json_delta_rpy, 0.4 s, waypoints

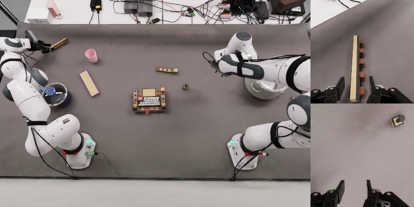R 436 -379 173, 0 0 -100, 67 74 0, 44. L 743 865 38, 45 -55 -70, -76 -64 2, 49. Camera -154 26 1214, 34 1 -94, 1 -100 -1

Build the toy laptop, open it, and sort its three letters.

{"right": {"position": {"x": 0.1, "y": 0.0, "z": 0.0}, "rotation": {"roll": 0.1, "pitch": 0.0, "yaw": 0.2}, "grip": 0.49}, "left": {"position": {"x": 9.6, "y": -2.8, "z": -6.2}, "rotation": {"roll": 0.6, "pitch": -0.3, "yaw": 0.4}, "grip": 0.55}}
